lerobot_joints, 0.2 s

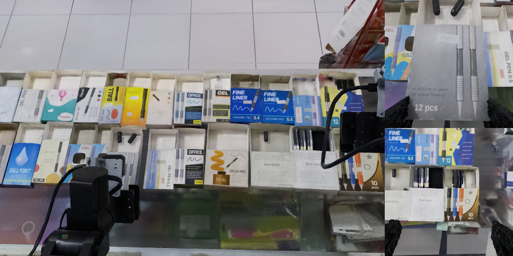R joints -6 77 72 -59 -2 -5, 316 -258 206, 44 -1 -90, -2 -100 0, 94. L joints -2 49 19 -19 -1 -1, 249 224 77, 66 -1 -75, -1 -100 0, 67. Camera -16 19 846, 47 6 -88, 3 -100 -5
{"right_j1.pos": -6.4, "right_j2.pos": 76.9, "right_j3.pos": 71.9, "right_j4.pos": -58.8, "right_j5.pos": -2.1, "right_j6.pos": -5.0, "right_grip.pos": 100, "left_j1.pos": -1.7, "left_j2.pos": 49.3, "left_j3.pos": 19.3, "left_j4.pos": -19.0, "left_j5.pos": -0.7, "left_j6.pos": -1.1, "left_grip.pos": 71}

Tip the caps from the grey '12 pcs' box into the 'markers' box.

{"right_j1.pos": -6.4, "right_j2.pos": 76.9, "right_j3.pos": 71.9, "right_j4.pos": -58.8, "right_j5.pos": -2.1, "right_j6.pos": -5.0, "right_grip.pos": 100, "left_j1.pos": -11.1, "left_j2.pos": 55.2, "left_j3.pos": 31.1, "left_j4.pos": -31.2, "left_j5.pos": -1.5, "left_j6.pos": -15.0, "left_grip.pos": 64}
